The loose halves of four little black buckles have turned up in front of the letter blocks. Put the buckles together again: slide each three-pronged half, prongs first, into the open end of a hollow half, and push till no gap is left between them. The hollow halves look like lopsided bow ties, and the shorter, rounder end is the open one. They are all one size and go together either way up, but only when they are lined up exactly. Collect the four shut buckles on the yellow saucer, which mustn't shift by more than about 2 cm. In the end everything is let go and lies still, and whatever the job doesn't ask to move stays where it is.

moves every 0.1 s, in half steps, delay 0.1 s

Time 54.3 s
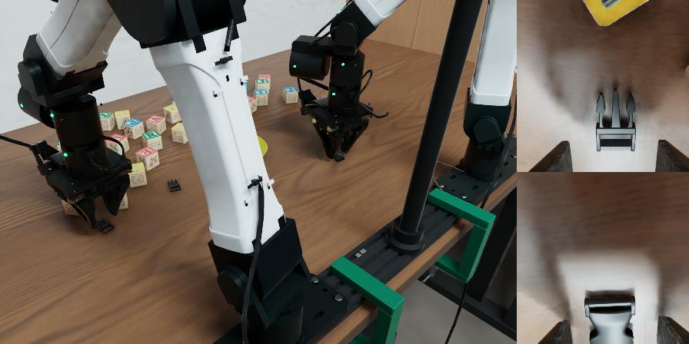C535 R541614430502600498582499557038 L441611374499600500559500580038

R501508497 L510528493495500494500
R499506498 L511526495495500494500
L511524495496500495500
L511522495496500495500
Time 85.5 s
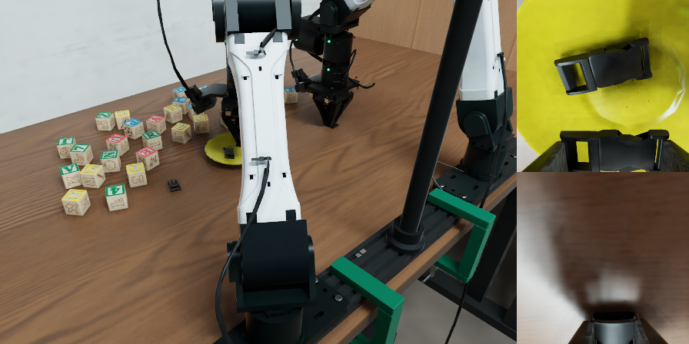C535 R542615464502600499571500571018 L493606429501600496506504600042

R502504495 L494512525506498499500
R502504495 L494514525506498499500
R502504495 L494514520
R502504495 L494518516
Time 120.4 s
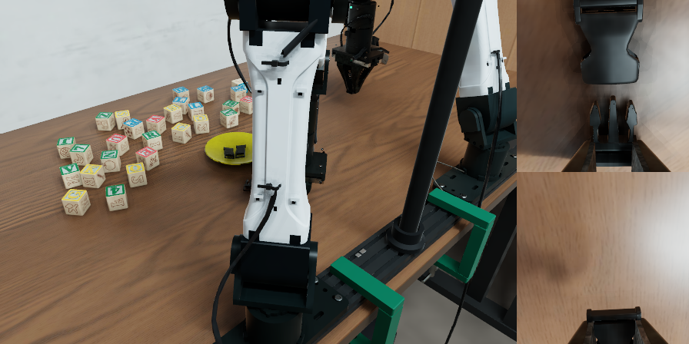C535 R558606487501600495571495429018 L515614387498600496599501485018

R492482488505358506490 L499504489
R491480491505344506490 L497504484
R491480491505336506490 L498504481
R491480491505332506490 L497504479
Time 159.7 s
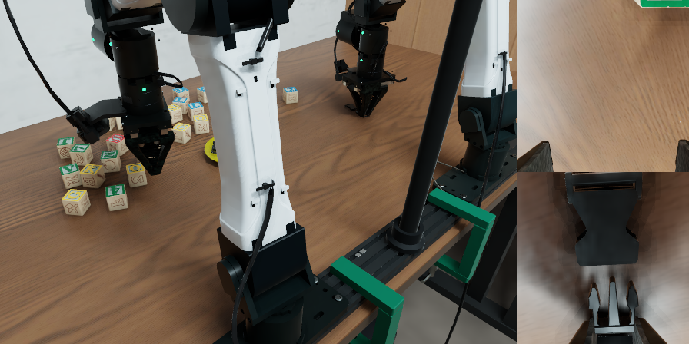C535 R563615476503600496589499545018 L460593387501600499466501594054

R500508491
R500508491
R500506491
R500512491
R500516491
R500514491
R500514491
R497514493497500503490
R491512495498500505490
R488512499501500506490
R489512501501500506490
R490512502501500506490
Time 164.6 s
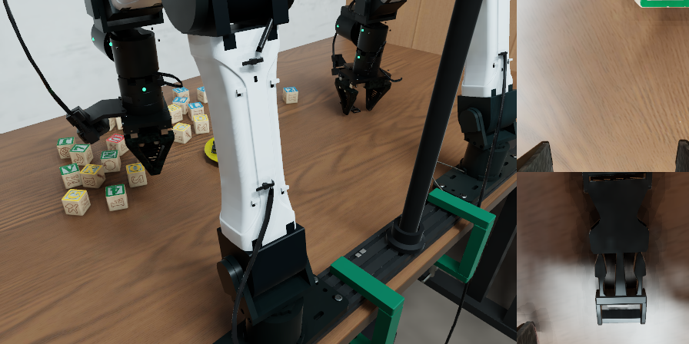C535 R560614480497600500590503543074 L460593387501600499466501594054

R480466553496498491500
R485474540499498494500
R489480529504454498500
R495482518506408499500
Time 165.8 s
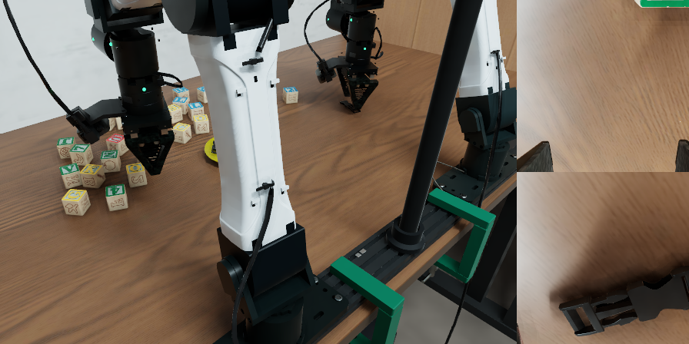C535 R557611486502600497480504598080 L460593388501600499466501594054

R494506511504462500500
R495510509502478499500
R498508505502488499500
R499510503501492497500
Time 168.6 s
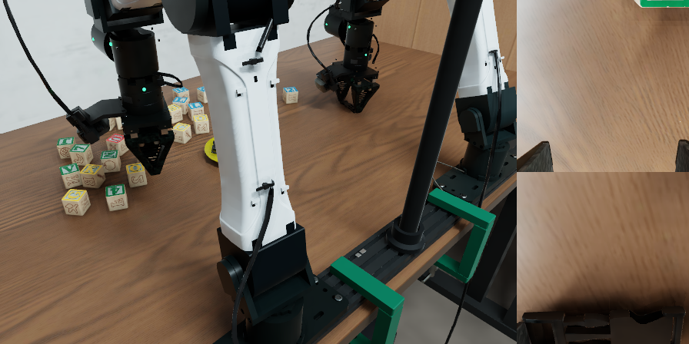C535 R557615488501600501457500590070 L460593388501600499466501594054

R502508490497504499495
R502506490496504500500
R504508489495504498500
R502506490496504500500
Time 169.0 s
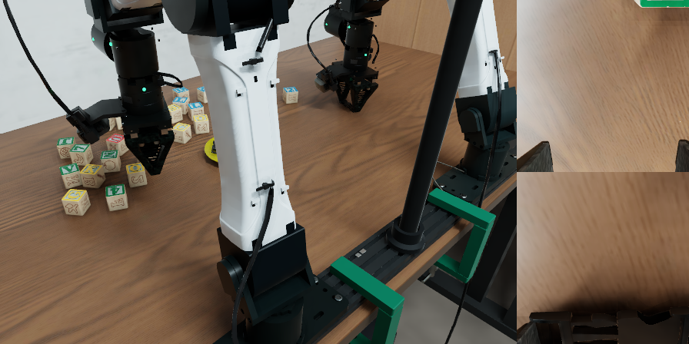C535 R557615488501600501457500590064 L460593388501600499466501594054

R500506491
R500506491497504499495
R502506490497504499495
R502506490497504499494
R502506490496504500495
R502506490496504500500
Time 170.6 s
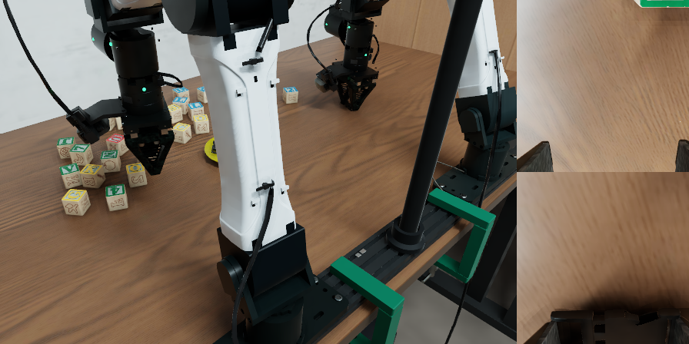C535 R557615488501600501458500591048 L460593388501600499466501594054

R502508490
R502506490496504500495
R502506490496504500495
R500506491496504500490
R500506491497504499490
R500506491497504499490
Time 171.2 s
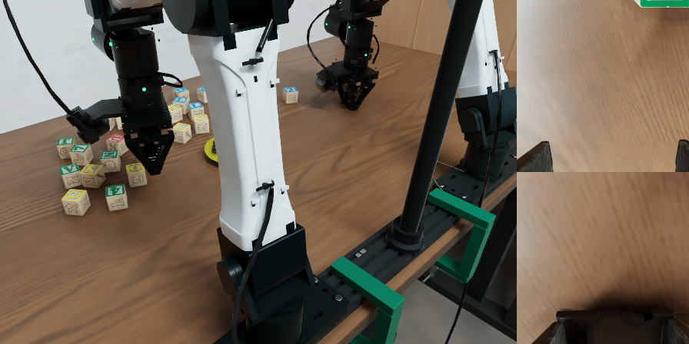C535 R557615488501600501458500591042 L460593388501600499466501594054

R500506491496504500495
R502506490496504500495
R500506491497504499495
R500506491497504499505
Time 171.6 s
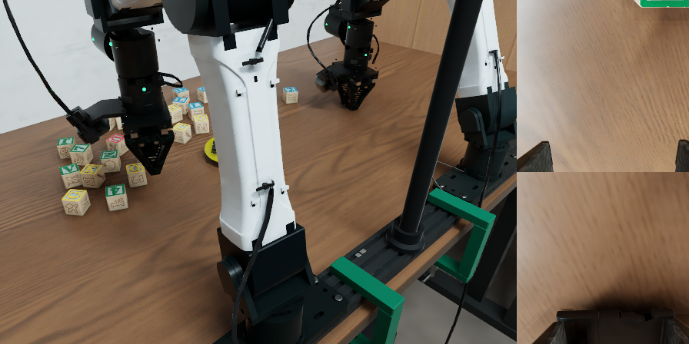C535 R557615488501600501458500591042 L460593388501600499466501594054

R500506491
R502506490496504500500
R502506490496504500500
R500506491
R500506491
R500506491
R500506491
R500506491
R500506491
R500506491
R501506493
R497462488497508499500
R492418484497510499500
R468410473501514502500
R433410484515516509500
R418414476518518511500
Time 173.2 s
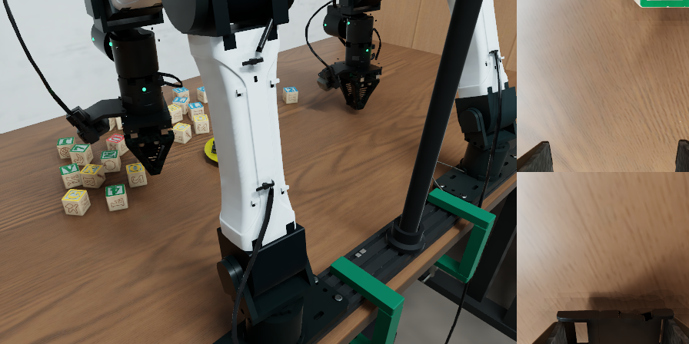C535 R557611481507599492461510591042 L460593388501600499466501594054

R439428486516518510500
R441440483514520511500
R434448476514520511500
R422448461514522511500
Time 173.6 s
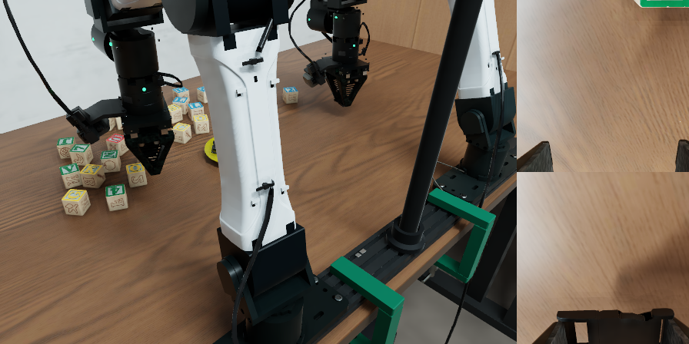C535 R549607475507600494465508593042 L460593388501600499466501594054

R438450471512518512500
R442454470512520512500
R438456465509522511500
R427458452509522511500
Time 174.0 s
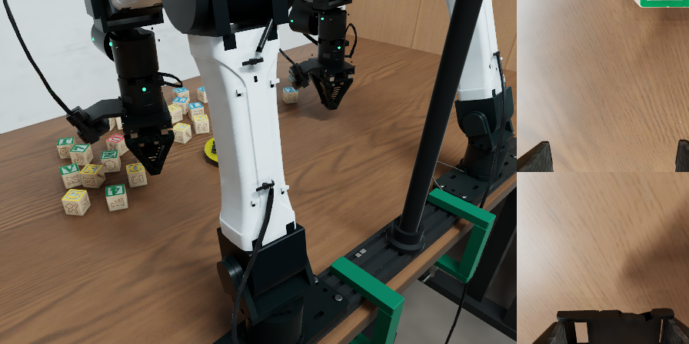C535 R540606469507600496470506595042 L460593388501600499466501594054

R440458466508520512500
R440458466508522512500
R432458463508522512500
R419456454509522514500
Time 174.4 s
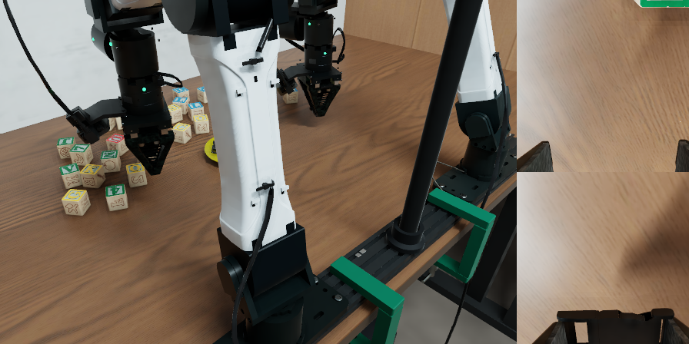C535 R533606460508600496476506597042 L460593388501600499466501594054

R432458467509518514500
R437464468505522511500
R431468461504522509500
R419472454505522511500
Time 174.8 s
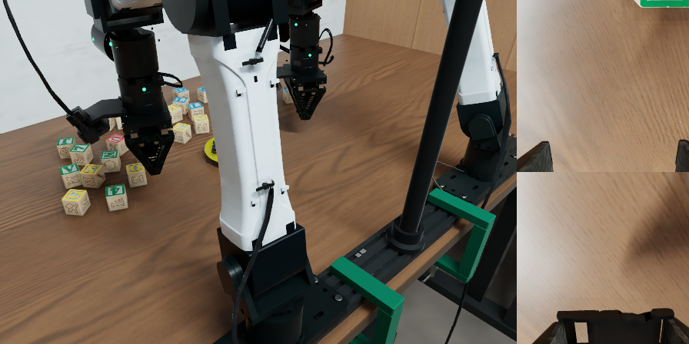C535 R524604453507600498481503598042 L460593388501600499466501594054

R437480463504518509500
R441482463502520508500
R435480459502522508500
R422480450502524508500
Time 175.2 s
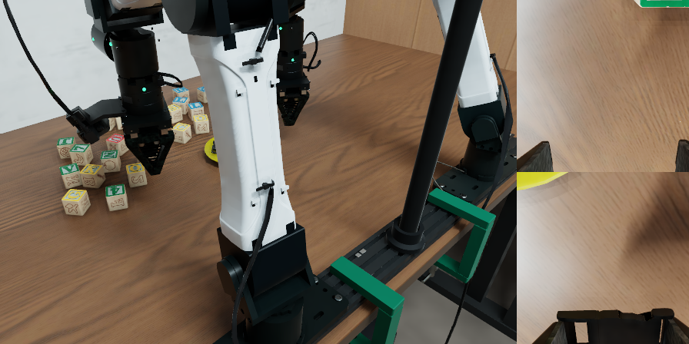C535 R516604446506600499487502599042 L460593388501600499466501594054

R437480459502518508500
R441488463502520508500
R442492465502520508500
R440496466502520508500
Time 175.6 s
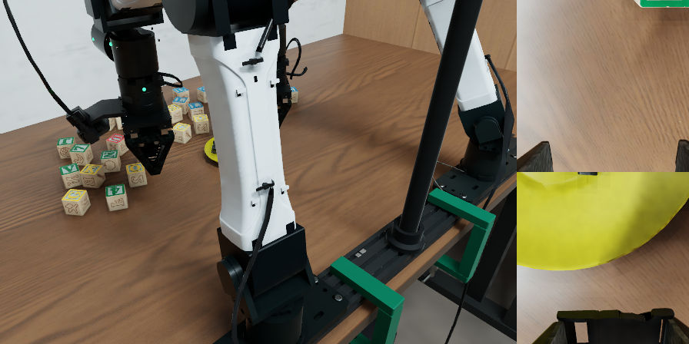C535 R507605438506600499493501600042 L460593388501600499466501594054

R446494463502516508500
R456488476502514508500
R466492487502514508500
R472496496502512508500
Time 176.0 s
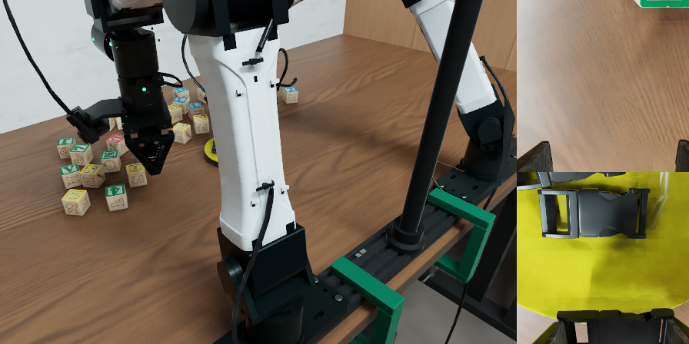C535 R502607433507600499498501600042 L460593388501600499466501594054

R476500496502510508500
R474500497500508509500
R477502493500506509500
R481506493501506506500
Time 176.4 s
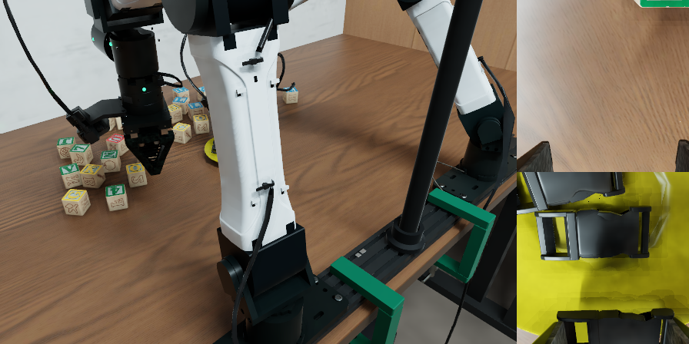C535 R501610433505600500502500600042 L460593388501600499466501594054

R485506491500506504500
R490506492
R492502493
R493498494
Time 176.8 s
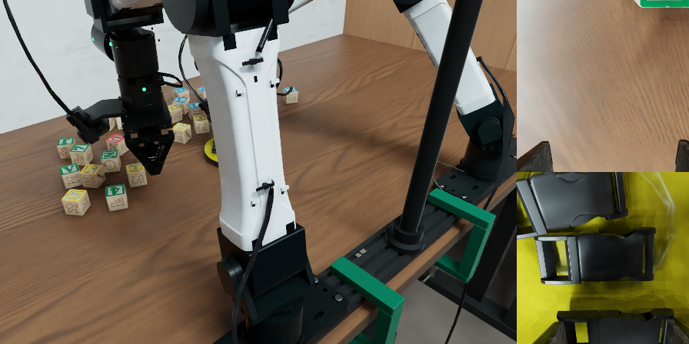C535 R500611432505600500503500600042 L460593388501600499466501594054

R493496494
R492496493
R492496493
R493496494
R493496494
R493496494
R493496494
R493496494
R493496494
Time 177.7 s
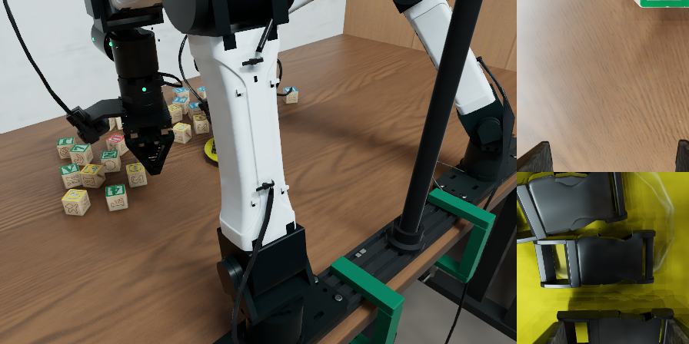C535 R499611432505600500504500600042 L460593388501600499466501594054

R496496495
R497496497
R497496497
R497496497
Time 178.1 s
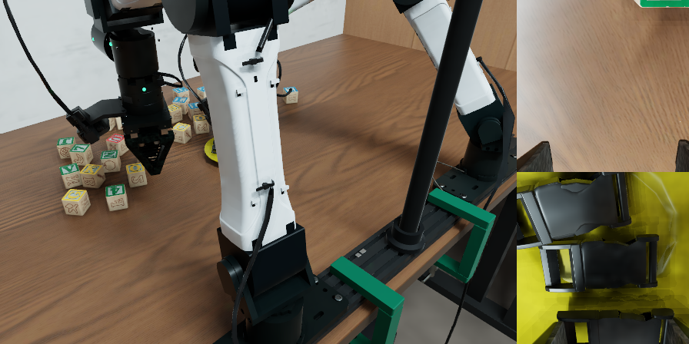C535 R499611432504600500504500600042 L460593388501600499466501594055

R497496497
R497496497
R497496499
R497496499
R497496499
R497496499
R497496499
R497496499499500503514
R497496499499500503514
R499496498498500501508
hold
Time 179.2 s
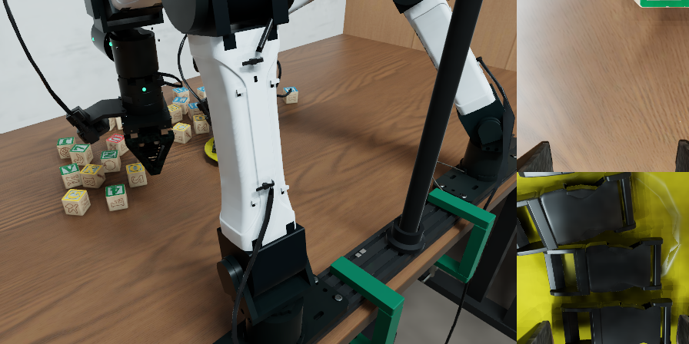C535 R499611432504600500504500600054 L460593388501600499466501594054

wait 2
R500452500
R500408500
R519384509501500506500
R532374516503500516500
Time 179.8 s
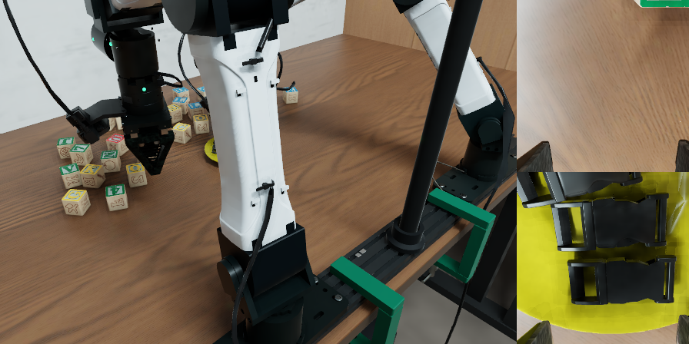C535 R502607431510599498505502600054 L460593388501600499466501594054

R559396517503498516500
R578428521503498512500
R587460522
R588476519
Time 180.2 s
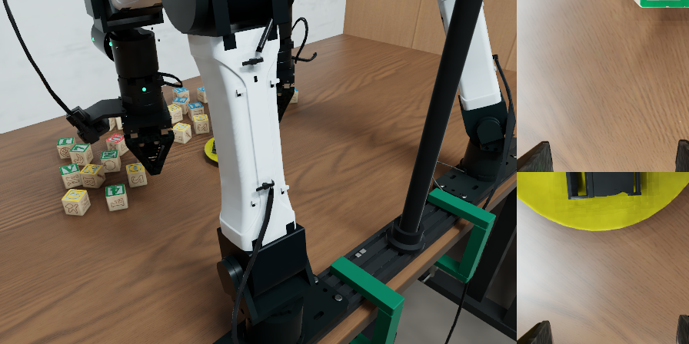C535 R514593432506600499506501600054 L460593388501600499466501594055

R584478521503496505500
R584476521503496507500
R580480520503496507500
R570484518503496507500
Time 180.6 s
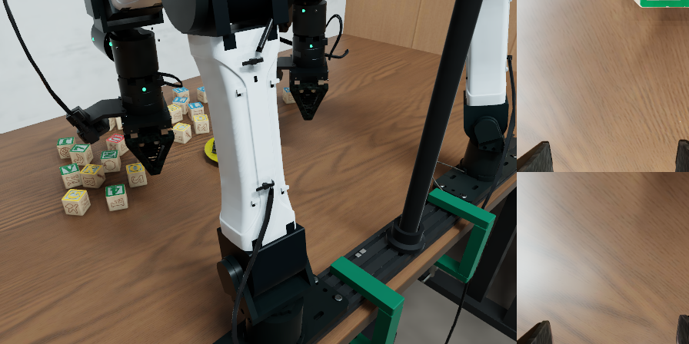C535 R527593434507600498506502600054 L460593388501600499466501594054

R559486517503496507500
R548488513503494507500
R536488512503494505500
R528492509503496505500
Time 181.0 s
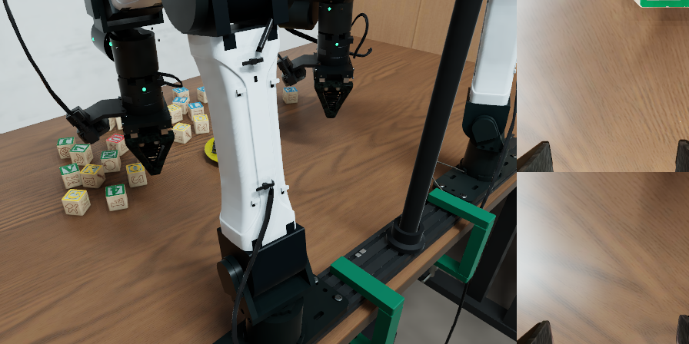C535 R536593436506600498506502600054 L460593388501600499466501594054

R524496509503496505500
R521498508503496505500
R518496510503498505500
R518496510503498507500
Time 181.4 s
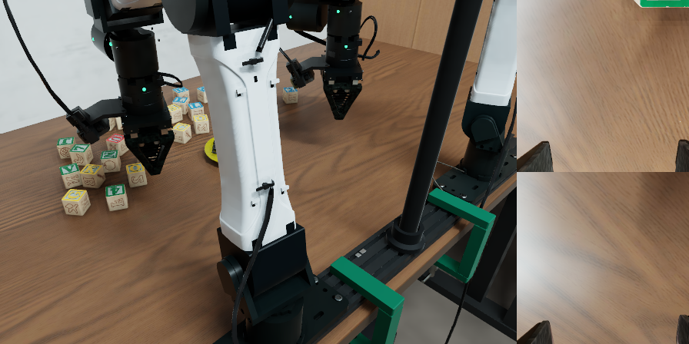C535 R540594436506600498505502600054 L460593388501600499466501594054

R518496510503498507500
R517496508503498505500
R511492506503498505500
R507490506503498505500
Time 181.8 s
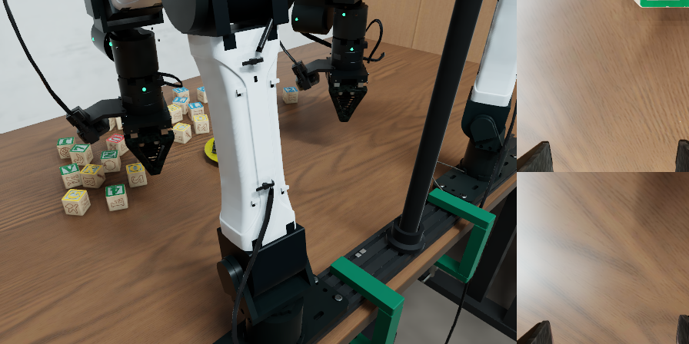C535 R543595436506600498505502600054 L460593388501600499466501594054

R503488507503498505500
R503488505503498505500
R503488505503498507500
R503488505503498505500
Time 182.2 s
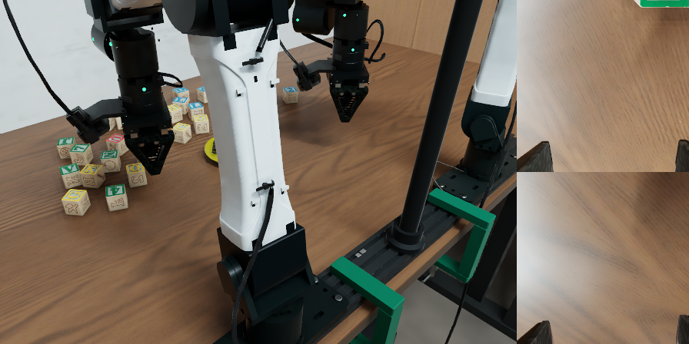C535 R543595436506600498505502600054 L460593388501600499466501594055

R503488505503498505500
R503488505503498505500
R501488506503500505500
R503488505503500505500
R501488506503500505500
R501488506503500505500
R503488505503500505500
R503488505503500505500
R501488506503500505500
R501488506503500505500
R503488505503500505500
R501488506503500505500
R503488505503500505500
R503488505503500505500
R503488505503500505500
R503488505503500505500
R501488506503500505500
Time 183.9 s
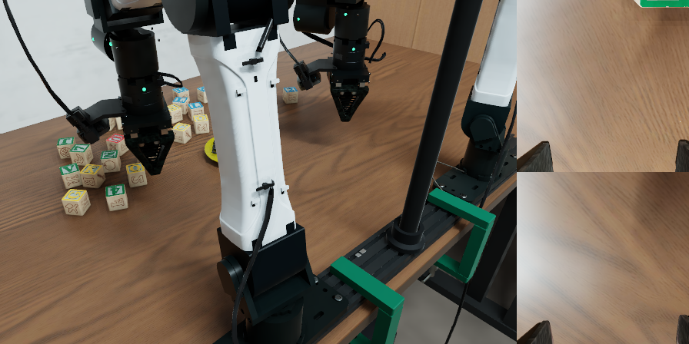C535 R543595437505600498505502600054 L460593388501600499466501594055

done
